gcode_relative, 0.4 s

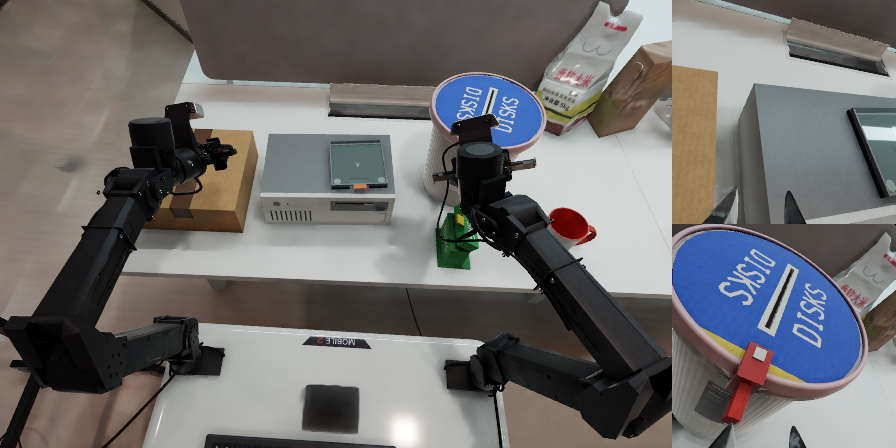R 344 -256 310, 91 -26 -33, -11 -90 41, 21. L 363 253 265, 81 -31 -50, -13 -92 36, 23. Camera -186 -9 864, 54 3 -84, 6 -100 1

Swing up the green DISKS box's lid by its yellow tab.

T1 G91 G1 X-50.2 Y12.5 Z-96.3 A-14.2 B10.3 C4.7 S22.4
T2 G91 G1 X0.0 Y0.0 Z0.0 A0.0 B0.0 C0.0 S24.0
